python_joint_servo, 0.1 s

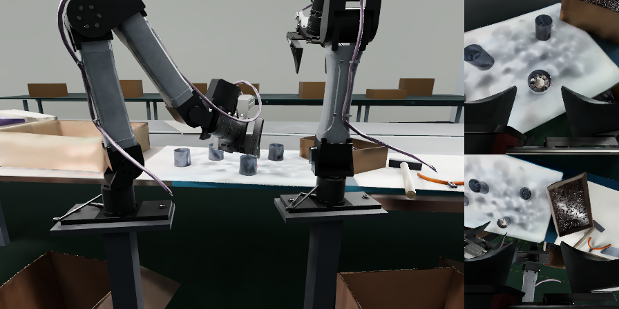R joints -11 85 110 -88 -6 -11, 269 -271 307, 47 1 -88, 3 -100 0, 87. L joints -64 82 25 31 -24 -10, 216 -66 76, 73 -57 -39, -62 -79 -1, 87. Camera -565 52 286, 96 -10 -27, -11 -99 0
right.servo_j([-0.184, 1.479, 1.927, -1.539, -0.100, -0.190])
right.gripper.move(0.087)
left.servo_j([-1.111, 1.424, 0.437, 0.547, -0.414, -0.173])
left.gripper.move(0.087)

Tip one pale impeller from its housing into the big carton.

left.servo_j([-1.118, 1.419, 0.422, 0.557, -0.429, -0.184])
